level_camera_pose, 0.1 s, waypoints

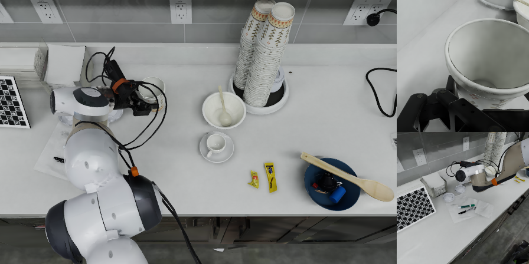R -154 1004 654, 74 53 42, 50 0 -87, 80. Camera 1075, 1 89 46, 100 -1 0
R461751414574553542550500413080

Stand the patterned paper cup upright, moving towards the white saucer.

R461747414573553542550500413081
